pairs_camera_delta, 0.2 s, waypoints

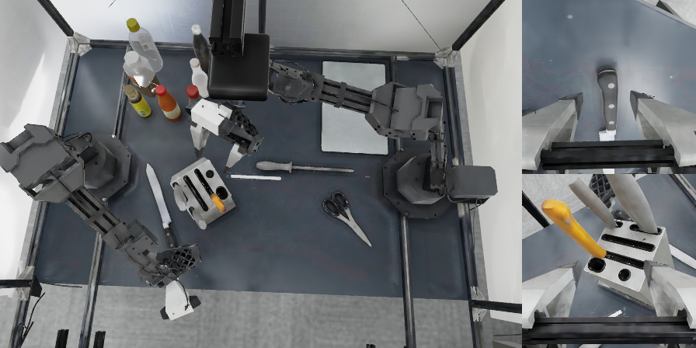R -103 -27 768, -38 79 48, -86 -50 15, 62. L -230 224 959, -7 11 99, -93 35 -10, 45. Camera 1037, 0 -26 -96

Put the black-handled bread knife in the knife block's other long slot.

R: position x=+0 y=+0 z=+0 rotation rx=+0.1 ry=-0.1 rz=-0.1 grip=+1 | L: position x=-4 y=+0 z=+21 rotation rx=+1.5 ry=-0.6 rz=-0.1 grip=-1
